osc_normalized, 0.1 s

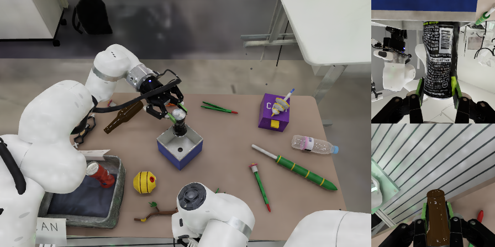R 145 -100 25, -15 -21 -96, 56 79 -26, 32. L 514 1 197, -70 -69 -18, 70 -71 0, 49. Camera 28 -5 952, 51 -2 -86, -2 -100 0

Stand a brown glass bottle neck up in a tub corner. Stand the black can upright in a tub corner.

[0.000, 0.000, 0.000, 0.000, 0.000, 0.000, 1.00, -0.002, 0.000, -0.076, 0.000, 0.000, 0.000, 0.79]
